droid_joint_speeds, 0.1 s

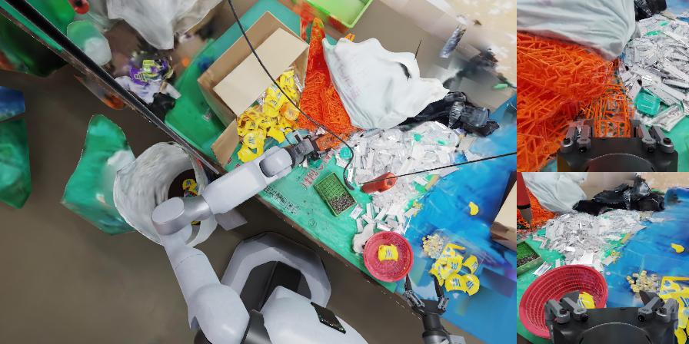R joints -118 72 70 135 24 -33 -38, 288 -324 134, 77 23 -60, 26 -96 -3, 90. L joints 30 -46 21 -87 -46 30 5, 600 113 25, 59 -49 -64, -63 -77 0, 48. Camera 276 249 1256, 9 4 -99, 41 -91 0

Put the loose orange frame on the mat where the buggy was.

[0.00, 0.00, 0.00, 0.00, 0.00, 0.00, 0.00, 0.00, -0.15, 0.07, 0.25, 0.01, -0.20, -0.11, -0.12, 0.97]
